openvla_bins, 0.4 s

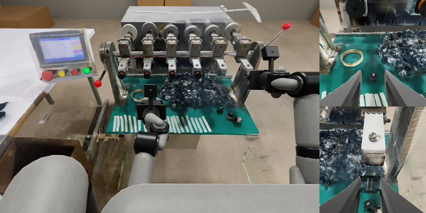R 359 -110 623, 0 -24 97, 100 0 0, 24. L -29 -26 633, 0 -54 84, 100 0 0, 30. Base. Camera 600, 0 -70 -71

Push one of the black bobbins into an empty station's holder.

129 125 130 127 128 128 52 128 128 128 128 128 128 84 128 128 128
